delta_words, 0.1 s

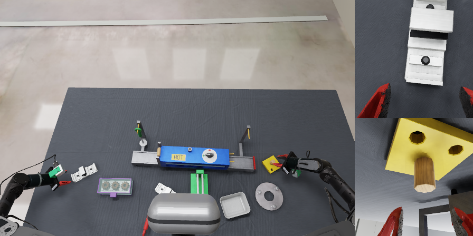R 485 1183 387, -44 82 37, -63 1 -77, 42. L -606 1197 312, 47 83 31, 54 1 -84, 57. Camera 1261, -2 88 48, 100 2 0

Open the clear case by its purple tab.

R right 0 open 1 L left 2 down 3 near 2 ccw 1 open 1
